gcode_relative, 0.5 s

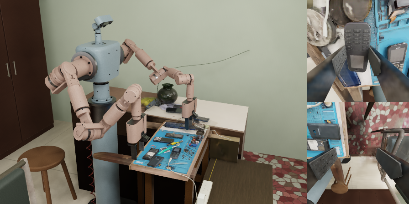R 428 -415 117, 2 1 -100, -2 -100 -1, 82. L 547 138 40, -1 1 -100, -19 -98 -1, 43. Camera 948 -1612 858, -32 88 -34, 94 35 0

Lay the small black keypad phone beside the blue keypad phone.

T2 G91 G1 X2.1 Y15.1 Z30.1 A0.0 B0.0 C0.1 S37.7
